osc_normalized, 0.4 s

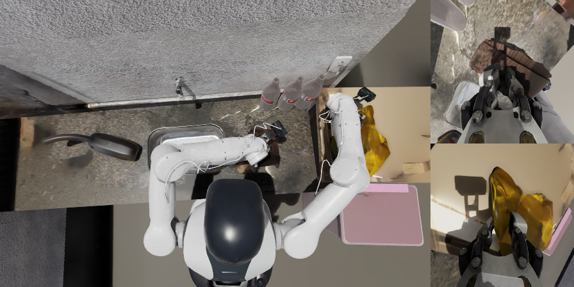R 519 -613 118, 6 -62 -78, -76 -53 37, 31. L 373 -169 184, 26 -35 -90, -82 -57 -1, 9. Camera 154 -5 1357, 18 6 -98, 2 -100 -6

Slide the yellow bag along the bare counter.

[-0.002, 0.002, 0.011, -0.004, 0.002, 0.001, 1.00, 0.012, 0.090, 0.105, 0.000, 0.000, 0.000, 1.00]
